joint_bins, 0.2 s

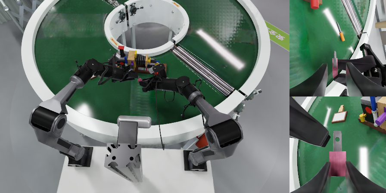R joints 24 88 -58 73 39 -65, 322 -19 198, 36 79 -50, 71 -58 -40, 21. L joints -19 93 -75 -54 53 2, 338 29 221, 25 -77 -59, -6 -61 79, 26. Camera -145 -39 921, 47 1 -88, 4 -100 1

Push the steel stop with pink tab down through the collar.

128 128 128 128 128 128 0 125 131 128 126 123 130 65
